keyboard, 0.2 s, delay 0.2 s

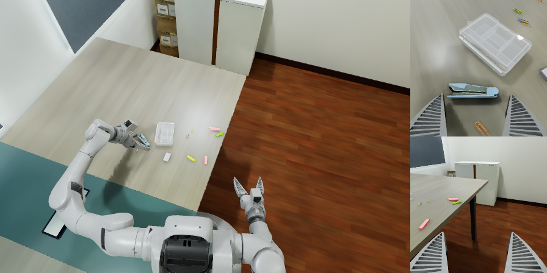R 227 1141 474, -2 40 91, 100 1 2, 111. L -330 1219 725, 37 87 33, 68 -1 -73, 111. Camera 1244, 2 85 53, 100 -2 0

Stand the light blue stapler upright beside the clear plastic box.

R> z2 L> d1 f5 w2 k7 j7
